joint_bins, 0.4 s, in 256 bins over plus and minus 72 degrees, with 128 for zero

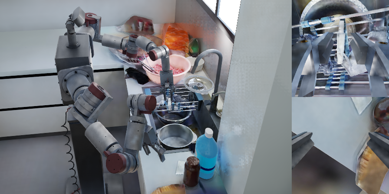R joints 135 -26 -87 -123 85 130 13, 310 -474 305, 29 -2 -96, 61 -76 21, 82. L joints 8 94 -12 -41 -73 85 40, 496 139 215, 10 -1 -99, -98 18 -11, 29. Camera 110 -1551 1405, 11 82 -56, 99 -14 0

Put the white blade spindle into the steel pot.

128 128 128 128 128 128 128 253 136 127 127 134 127 115 139 86
